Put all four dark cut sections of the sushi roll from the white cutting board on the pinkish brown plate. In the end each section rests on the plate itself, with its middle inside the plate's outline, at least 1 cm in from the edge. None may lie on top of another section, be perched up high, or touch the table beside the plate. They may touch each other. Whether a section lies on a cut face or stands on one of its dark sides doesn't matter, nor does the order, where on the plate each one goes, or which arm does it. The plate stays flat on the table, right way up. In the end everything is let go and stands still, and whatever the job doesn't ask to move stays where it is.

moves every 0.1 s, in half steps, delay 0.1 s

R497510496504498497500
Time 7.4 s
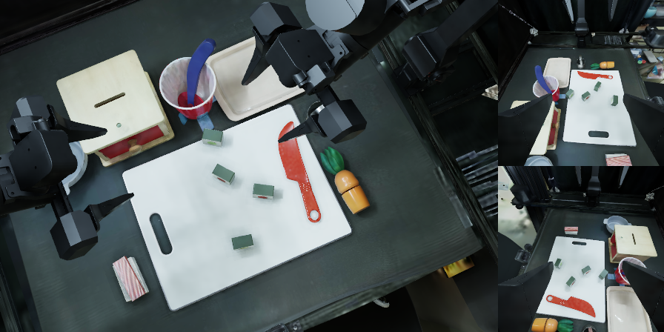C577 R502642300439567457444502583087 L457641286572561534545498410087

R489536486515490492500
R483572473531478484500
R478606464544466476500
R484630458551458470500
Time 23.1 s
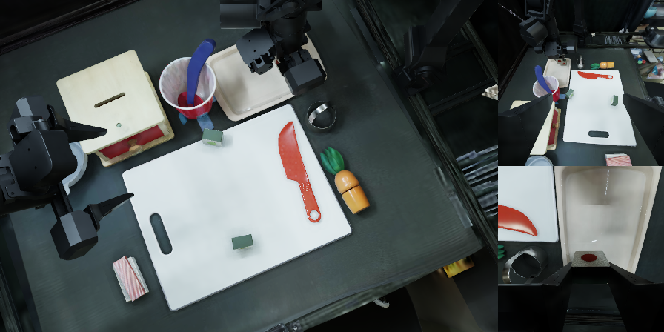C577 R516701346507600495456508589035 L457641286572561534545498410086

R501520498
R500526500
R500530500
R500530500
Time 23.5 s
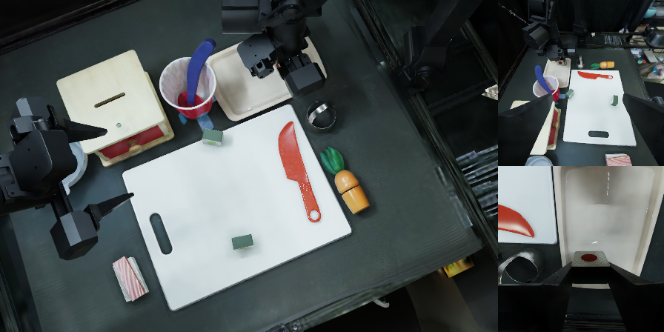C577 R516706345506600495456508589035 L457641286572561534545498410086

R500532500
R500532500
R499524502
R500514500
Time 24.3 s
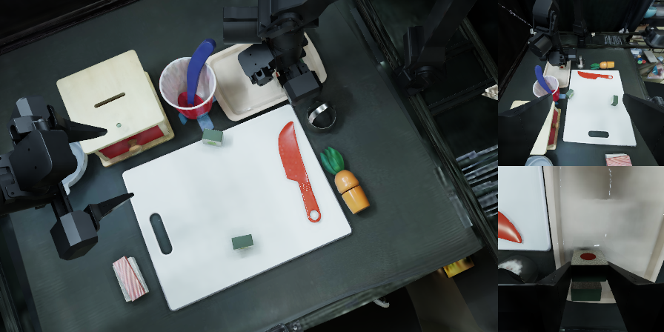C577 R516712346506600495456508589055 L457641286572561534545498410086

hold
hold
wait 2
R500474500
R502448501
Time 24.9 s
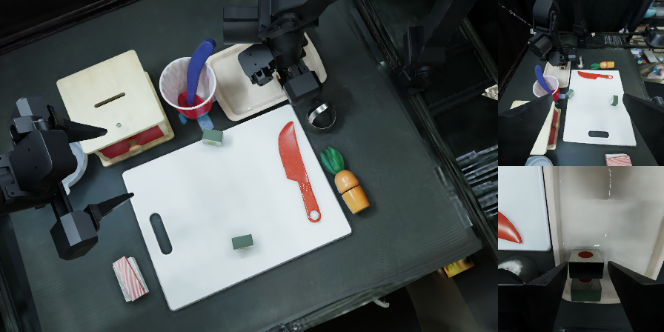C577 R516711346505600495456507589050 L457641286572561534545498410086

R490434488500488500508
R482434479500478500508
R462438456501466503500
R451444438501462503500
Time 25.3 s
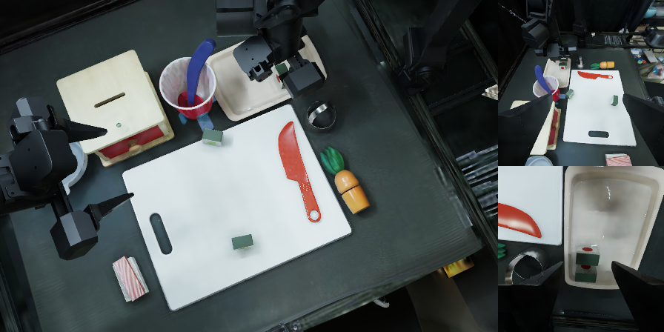C577 R512698341507600495445508583058 L457641286572561534545498410086

R466468457499476502500
R489490487500494500500
hold
hold
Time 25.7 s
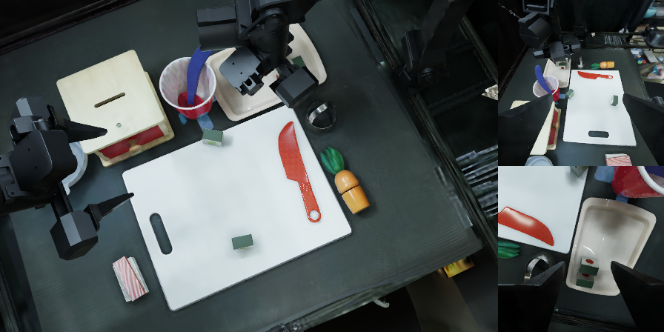C577 R508694336506600496436507576058 L457641286572561534545498410086

hold
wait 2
R497500494500496500500
R484498478500486500500
R465496455499474502500
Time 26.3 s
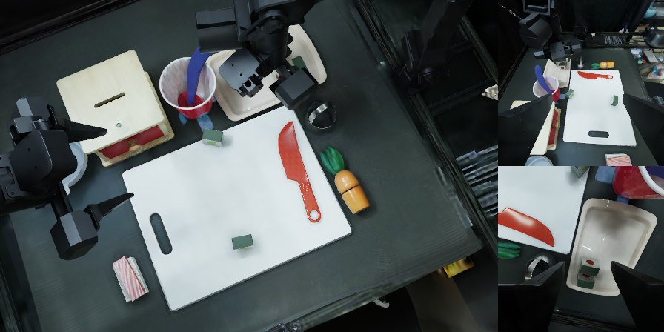C577 R507694334507600496434508574058 L457641286572561534545498410086

R452496432499462502500
R446498409499454502500
R445502388501446503500
R451508369501442503500
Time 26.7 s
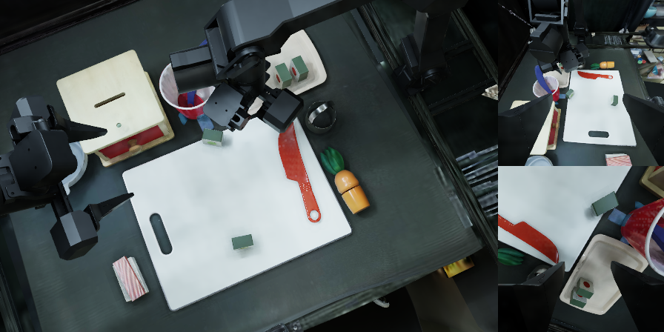C577 R496695317506600497414507551058 L457641286572561534545498410086

R462514356501438503500
R476520350499438502500
R490526350499438502500
R504528358501442503500
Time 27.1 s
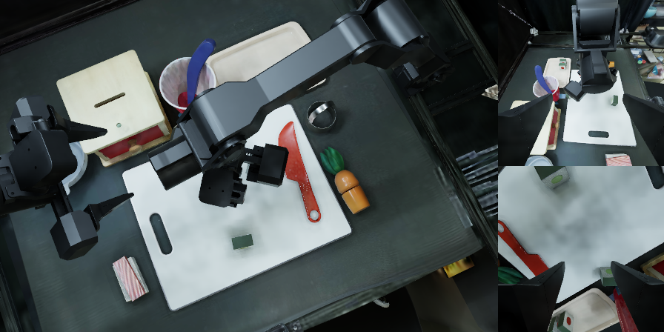C577 R490699287506600499401506509058 L457641286572561534545498410086

R516528373501448503500
R521528394499458502500
R520522422499468502500
R514514455499482502500
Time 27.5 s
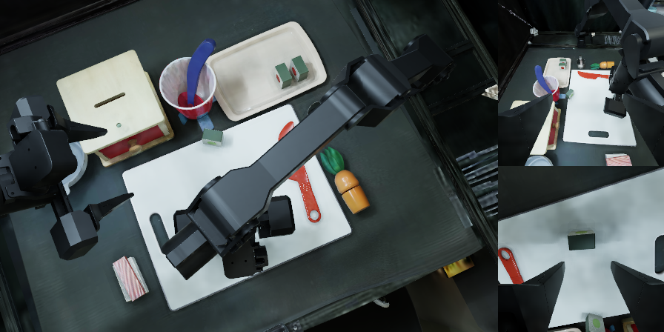C577 R494705265505600500402505479058 L457641286572561534545498410086

R505504482499494502500
hold
hold
hold
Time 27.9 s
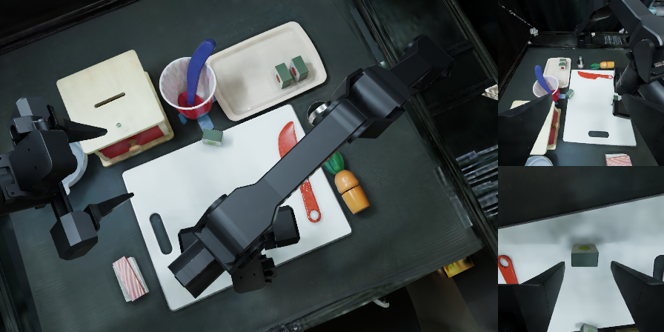C577 R495706263505600500403505475058 L457641286572561534545498410086

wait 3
R503510499501502498500
R505518498500506500500
R505528498
R500530500
R500528500
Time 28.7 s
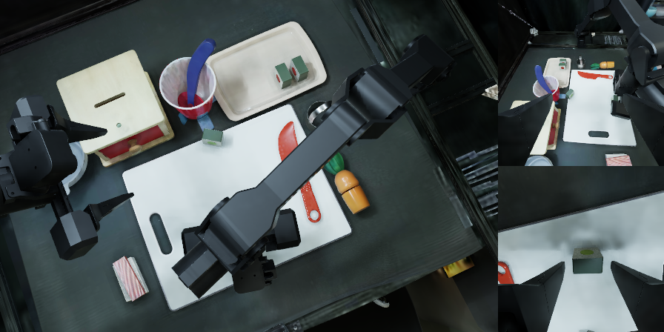C577 R495711263505600500402505479058 L457641286572561534545498410086

R500520500
R501512498500498500489
R500508500500498500489
R502506501500500500479
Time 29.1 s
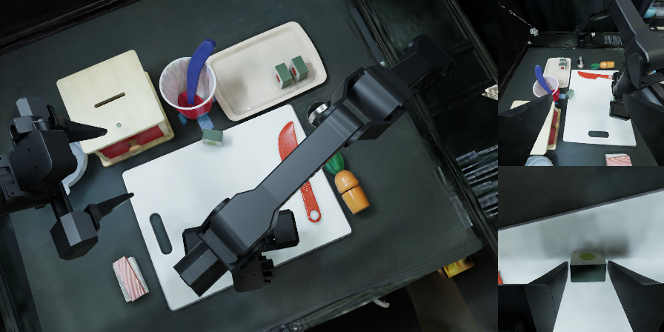C577 R495714263505600500403505478044 L457641286572561534545498410086

R500502500500500500484
R500500500500500500490
R498498499500500500494
R502500501500500500494
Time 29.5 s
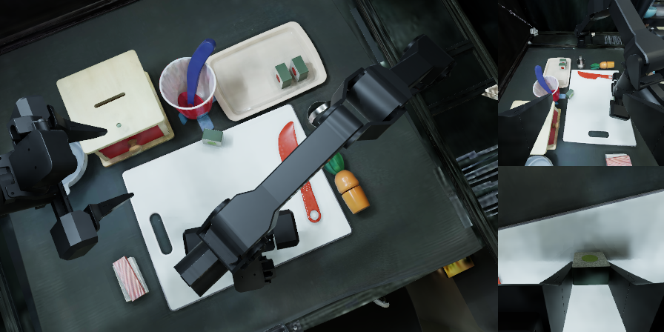C577 R495715263505600500403505478034 L457641286572561534545498410086

R501498498500500500494
R500474500500500500504
R500448500
R505434516500512500500
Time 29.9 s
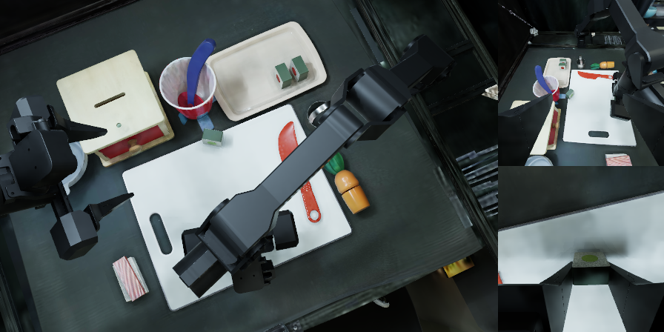C577 R495710263505600500403505478034 L457641286572561534545498410086

R507434531500526500500
R512436565498536499500
R517436592499540497500
R521438603499540497500
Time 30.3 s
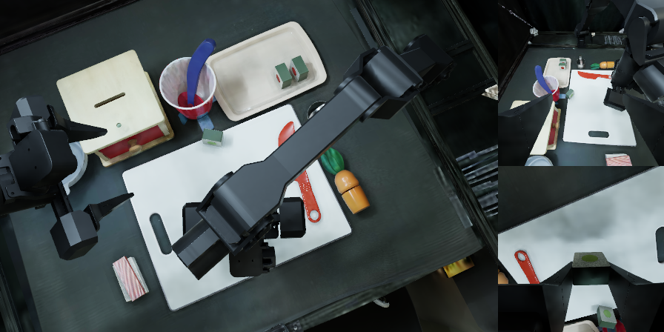C577 R497696275505600500400505499034 L457641286572561534545498410086

R522436601498540499500
R524440598499540497500
R521442594499540497500
R513466554501522498500
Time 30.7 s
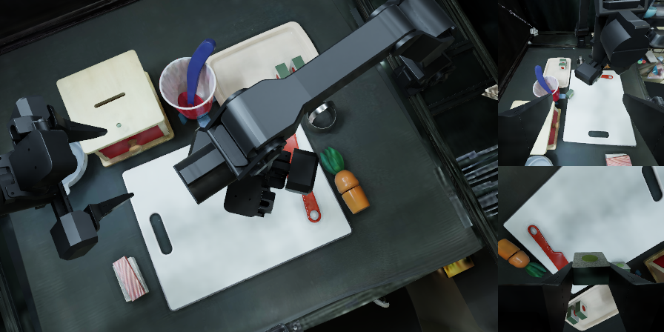C577 R501683294506600498404506527034 L457641286572561534545498410086

R505488516500506500500
hold
hold
hold
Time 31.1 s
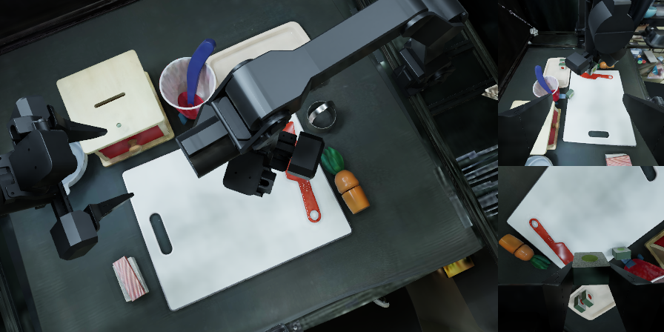C577 R502682296505600498405506530034 L457641286572561534545498410086

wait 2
R498502512500504500500
R490508537500512500500
R483516577500524500500
R481526614501534498500
R488532640499542497500
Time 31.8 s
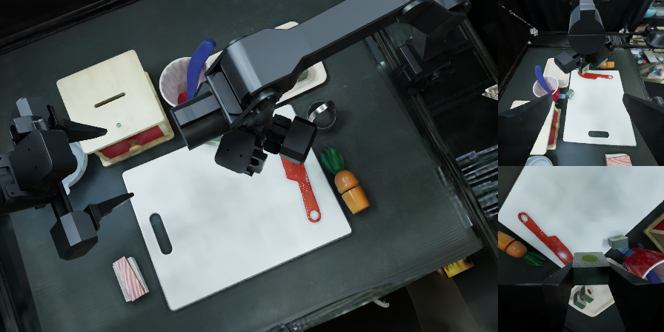C577 R499685310505600497410506544034 L457641286572561534545498410086

R503538655498548499500
R521542660500552500500
R539546655501552498500
R553544640498548499500
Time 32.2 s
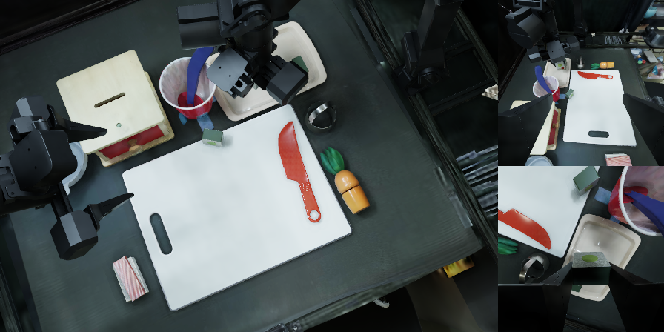C577 R503693342505600495431507572034 L457641286572561534545498410086

R563544618498544499500
R562538593500538500500
R552530565500530500500
R533518537500518500500
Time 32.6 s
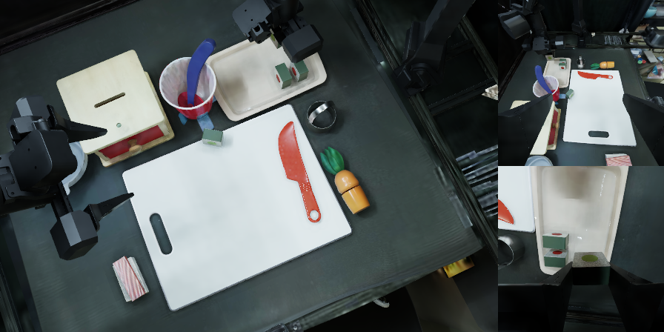C577 R516700361504600493453508588034 L457641286572561534545498410086

R513508514500508500500
hold
hold
hold
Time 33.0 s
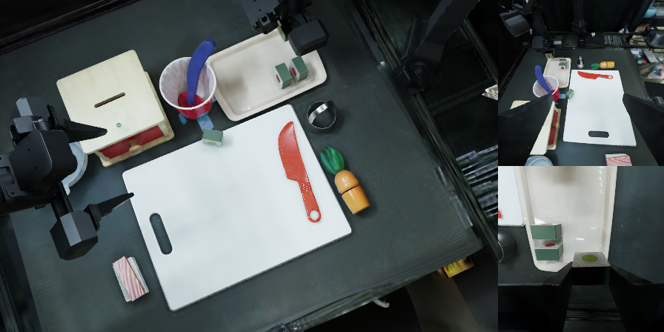C577 R517701363503600493456508589034 L457641286572561534545498410086

hold
R502508505500498500500
R502516510
R500524509
R501530503
R500530500
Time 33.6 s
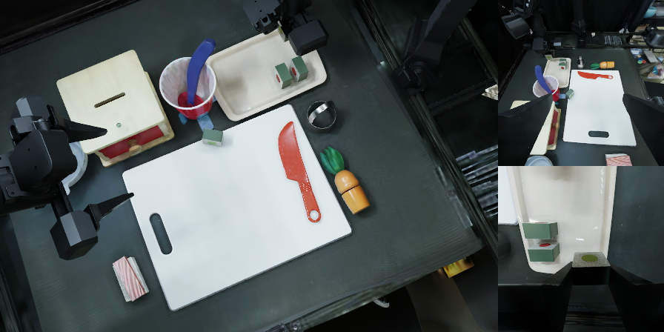C577 R517705364503600493455508589034 L457641286572561534545498410086

R500530500
R500530500
R500532500
R500524500
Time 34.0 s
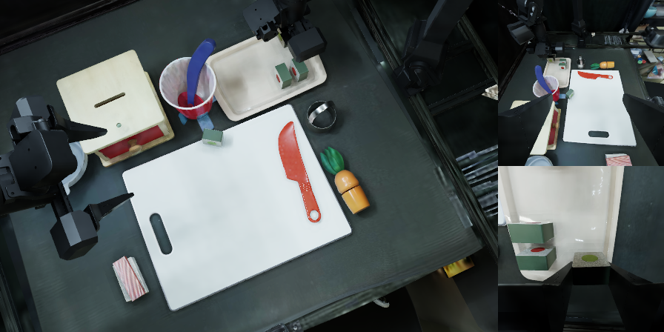C577 R518711364503600493455508589034 L457641286572561534545498410086

R500514500
R500508500
R500506500500498500517
R500502500500498500517
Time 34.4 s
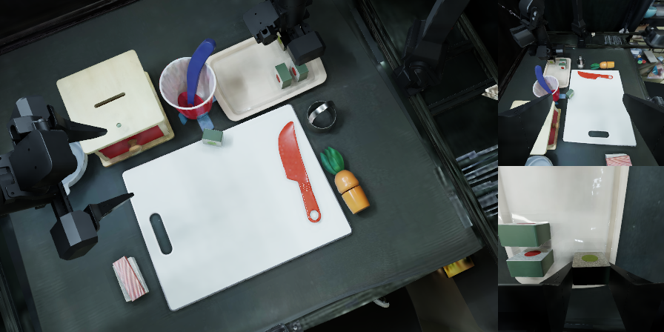C577 R518713364503600493455508589039 L457641286572561534545498410086

R500500500500500500511
hold
hold
hold
